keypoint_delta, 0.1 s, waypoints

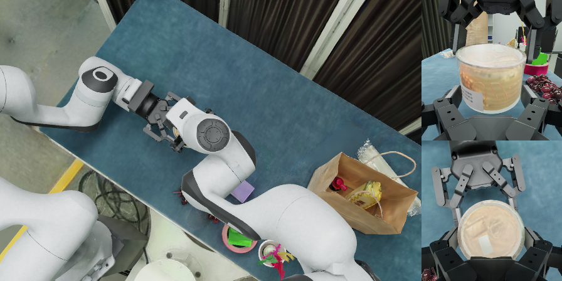R -59 1251 309, -19 94 27, 69 -6 72, 81. L -76 1299 321, 84 12 -53, -54 0 -84, 76. Camera 1377, 0 98 22, 100 0 0

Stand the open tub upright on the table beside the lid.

R501503520495490479440504480 L500501500505498508495498490
